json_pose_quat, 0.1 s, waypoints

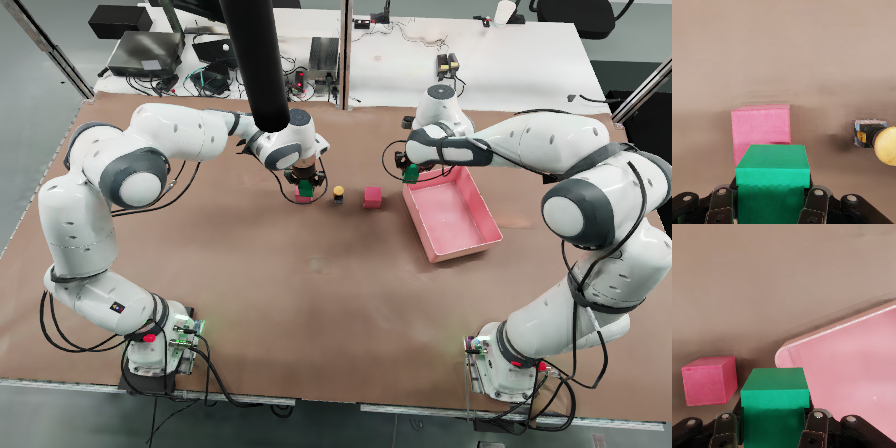R 525 -241 173, 1 2 -100, -2 -100 -2, 41. L 483 118 108, 2 1 -100, -2 -100 -1, 43. Camera -174 -23 1133, 45 2 -89, 6 -100 1
{"right": {"position": [0.525, -0.241, 0.173], "rotation": [0.012, -1.000, 0.009, -0.004], "gripper": 0.041}, "left": {"position": [0.483, 0.118, 0.108], "rotation": [0.005, -1.000, 0.010, -0.010], "gripper": 0.043}}

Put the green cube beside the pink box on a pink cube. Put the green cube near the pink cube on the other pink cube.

{"right": {"position": [0.513, -0.202, 0.165], "rotation": [-0.002, -1.000, 0.015, -0.001], "gripper": 0.001}, "left": {"position": [0.501, 0.131, 0.112], "rotation": [0.002, -1.000, -0.012, 0.003], "gripper": 0.003}}
